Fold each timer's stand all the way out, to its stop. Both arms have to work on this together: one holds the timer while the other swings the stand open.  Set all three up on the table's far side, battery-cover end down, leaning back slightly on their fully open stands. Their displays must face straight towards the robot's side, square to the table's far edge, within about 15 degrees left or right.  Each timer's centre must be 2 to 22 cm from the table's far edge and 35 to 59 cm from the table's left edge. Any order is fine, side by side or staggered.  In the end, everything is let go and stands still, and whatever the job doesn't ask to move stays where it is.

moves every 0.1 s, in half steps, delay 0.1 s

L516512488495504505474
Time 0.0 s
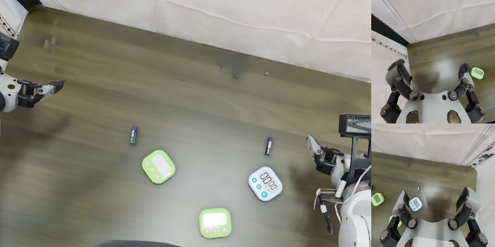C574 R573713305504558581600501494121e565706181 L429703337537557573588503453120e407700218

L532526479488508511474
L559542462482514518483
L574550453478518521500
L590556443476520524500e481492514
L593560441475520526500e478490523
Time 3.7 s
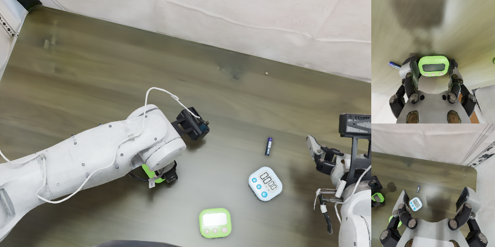C574 R573713305504558581600501494121e565706181 L486763300500600500558500419073e417682266

L502500498500500500460
L502500498500500500460
hold
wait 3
R485502499494496510460 L502486500501502496490
R471504496490490521460 L504474499502504491490
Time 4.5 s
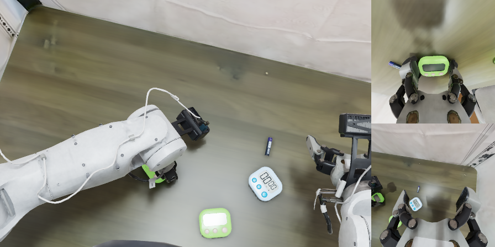C574 R571713304502560580600504495111e565706183 L487762299501600500558500418073e414681266

R454504498485484534460 L505462503505508478490
R443508494480480541460 L509456504509514467490e429474495
R431508495478478548467 L515448503513518456490e413472486
R423510494475476553481e532492542 L522440505516522450490
R421510495473474553494e542488540 L527436502515524446490
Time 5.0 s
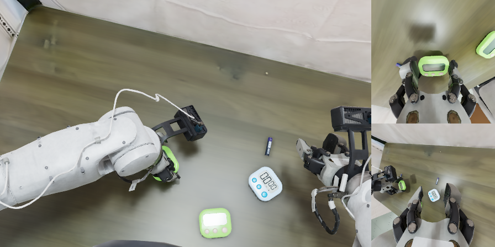C574 R554715302462566565590543509049e565707191 L492750299533594506544491411073e401677263

R425514492472474549500 L529436502515522448490
R423514492472474551500 L533436501515522448490
R419512493473474555500e513492542 L537436500515522448490
R425508494473474555500e533484540 L538438504515522448490
R435512494472474549500 L540438504515522448490
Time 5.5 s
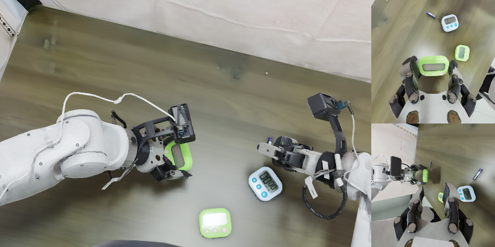C574 R535717299424552538560579513048e570704201 L501735299571570506520488403073e389675257

R442510496472474549500 L536440506513520448490e502518481
R446506495473474553500e542466560 L534442507513520448490e513526487
R465504497474478542500e545462558 L532450505511518455490
R480508500478482531500 L526458505510514463490
R472504504489490515500 L516468507506510472490
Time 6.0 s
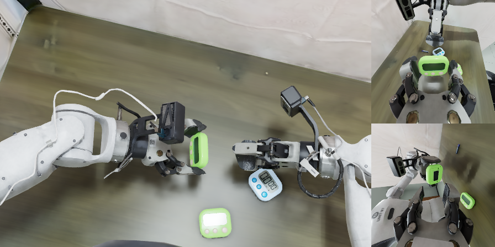C574 R521717298402515509515599500048e578698213 L511719298596529495495498400072e391678254

R464508506 L510478506504508481490
R472502504e510492506 L504490507502502491490
R488498501e515490503 L502492508
L501496506
L501496506
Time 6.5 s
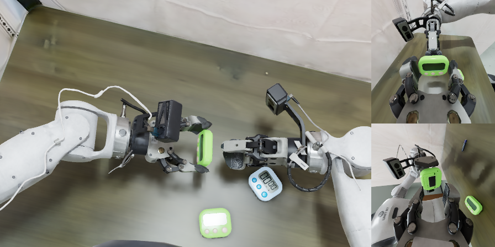C574 R516718298401514508514599498048e580696218 L513716298597521492492500400072e393680254

L501496504
L499496504
L499498504
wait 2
R488500503502494502500
R476500503502488502500
R476500503500490500500
R484500501e517484513
R492506500e526484505
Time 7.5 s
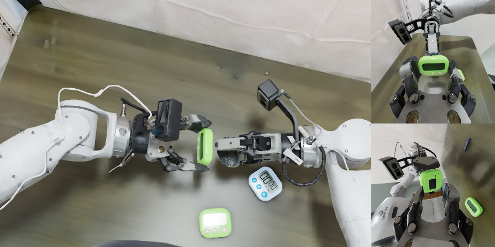C574 R513718299401513503513599500048e579695221 L513716299598521493492500400072e393680254

R497514497
R497516497
R499516496
R501512496e517488504
R503510497e522484505
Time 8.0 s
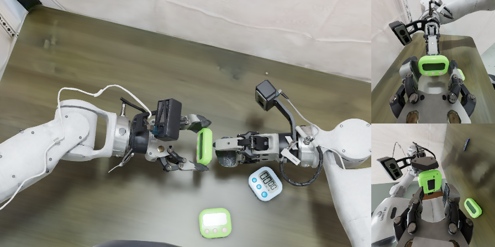C574 R512719299401513503513599500048e581692222 L512717299597521493493500400072e393680254

R507512496
R509512496
R509512496
R511512495e517486502
R509512496e519484504
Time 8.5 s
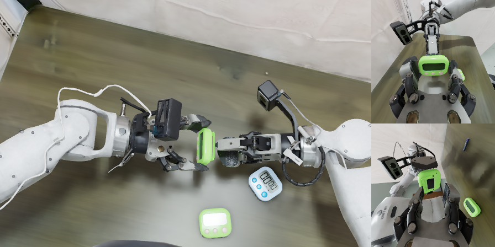C574 R514720299401513503513599500048e585690223 L513716299597521493493500400072e393680254

R509514496
R505500497
R505488497
R498486498
R490488500e515486503
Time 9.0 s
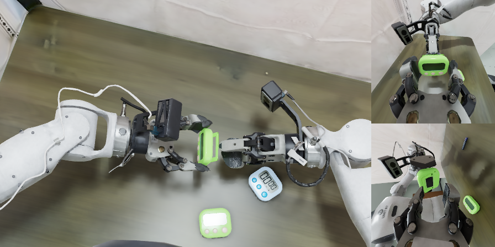C574 R515719299401514502514599499048e588688224 L513716299598520493492500400072e393680254

R488496501e513486505
R493504497
R496510499
R498512500
R502514500
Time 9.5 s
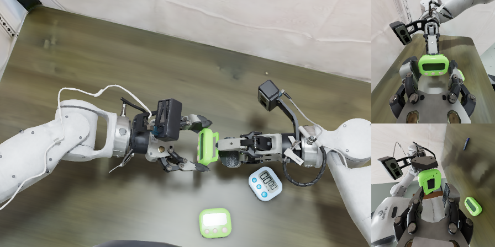C574 R514719299401514503514599500048e589686224 L513716299598521493492500400072e393680254

R505512497
R512516497e508490507
R512520497e506488509
R514530499
R512530497
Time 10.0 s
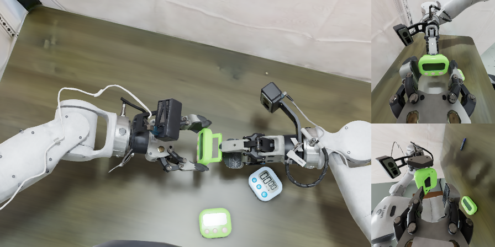C574 R516723299401514503514599500048e589685226 L513716299597521493493500400072e393680254

R502528498
R496528499
R491526498
R489522498
R489514498e498494511
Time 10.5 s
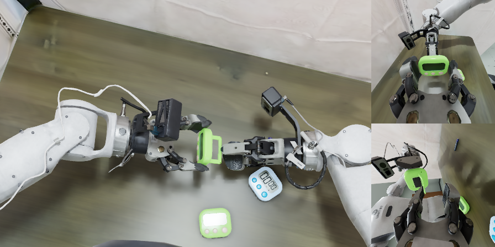C574 R517729300401514503514599500048e586686228 L513716299597521493493500400072e393680254

R491510496e502490510
R505500497
R518492496
R522490497
R516492499
